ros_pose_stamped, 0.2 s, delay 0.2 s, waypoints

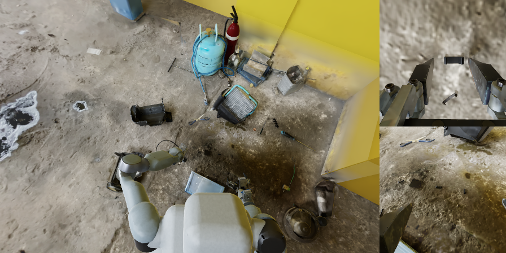R 305 -218 239, 81 10 -57, 13 -99 1, 101. L 454 131 19, 18 -10 -98, -50 -86 0, 40. Camera 53 53 1548, 40 2 -92, 2 -100 -1
right_pose: {position: {x: 0.3048, y: -0.2182, z: 0.2389}, orientation: {x: -0.884, y: -0.061, z: -0.462, w: 0.027}}
right_gripper: {position: 0.1014}
left_pose: {position: {x: 0.4541, y: 0.1311, z: 0.0185}, orientation: {x: 0.961, y: -0.259, z: 0.099, w: 0.024}}
left_gripper: {position: 0.0399}

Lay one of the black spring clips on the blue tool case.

left_pose: {position: {x: 0.4525, y: 0.1300, z: 0.0132}, orientation: {x: 0.960, y: -0.261, z: 0.101, w: 0.027}}
left_gripper: {position: 0.0390}
